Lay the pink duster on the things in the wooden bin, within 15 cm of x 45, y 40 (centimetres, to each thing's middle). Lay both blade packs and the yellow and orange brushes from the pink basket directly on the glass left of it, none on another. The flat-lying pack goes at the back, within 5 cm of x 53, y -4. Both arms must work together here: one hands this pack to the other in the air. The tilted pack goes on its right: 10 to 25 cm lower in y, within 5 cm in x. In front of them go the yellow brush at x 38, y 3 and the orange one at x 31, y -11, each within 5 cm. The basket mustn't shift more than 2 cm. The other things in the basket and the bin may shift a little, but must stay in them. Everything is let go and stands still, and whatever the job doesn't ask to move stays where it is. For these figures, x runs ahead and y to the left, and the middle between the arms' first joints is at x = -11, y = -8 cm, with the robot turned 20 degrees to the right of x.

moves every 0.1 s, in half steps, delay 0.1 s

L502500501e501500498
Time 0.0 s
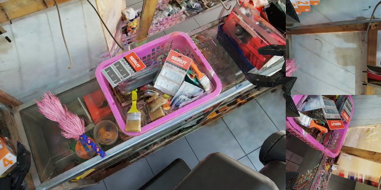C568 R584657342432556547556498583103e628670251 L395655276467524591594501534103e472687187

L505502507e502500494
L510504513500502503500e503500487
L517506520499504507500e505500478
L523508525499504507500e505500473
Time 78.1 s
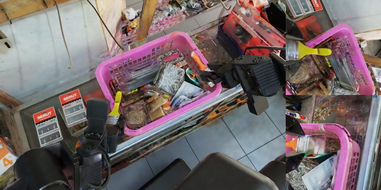C568 R553668340471581551419507442035e648607286 L474668298507577563599501487044e413602198

L433524464514514493490
L453518472507506495490
L455524472504508495490
L454526471505518497490
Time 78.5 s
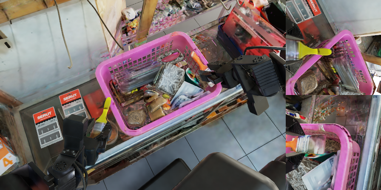C568 R553668340471581551419507442035e648607286 L464671293515571569598500478044e412608179

L436534464504516495490
L454524476503508497490
L457530476497510500490
L457536473496520502490
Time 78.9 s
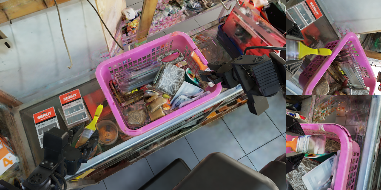C568 R553668340471581551419507442035e648607286 L454676288525568569594501465044e415613165

L441544470496520502490
L464532480497512500490
L464532480494512500490
L458536475493522502490
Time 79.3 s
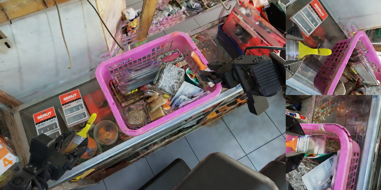C568 R553668340471581551419507442035e648607286 L445682284531570565589502455044e417614161

L443546472492522503490
L464532480494512500490
L464530480494514500490
L457532476496522502490
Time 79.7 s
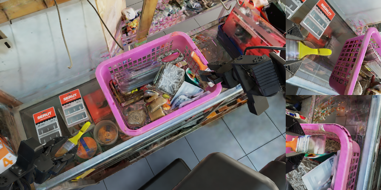C568 R553668340471581551419507442035e648607286 L435688279539573556581502442044e417615162

L441540470495522503490
L464530480496514502490
L463530481494514500490
L458534475496520499490
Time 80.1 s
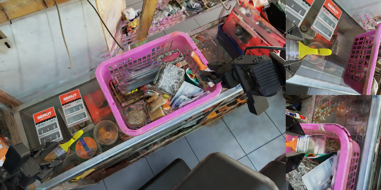C568 R553668340471581551419507442035e648607286 L426694275543575550574503433044e416616163

L446540474496518502490
L463534479496514502490
L481536489497510500490
L491540492498506499490
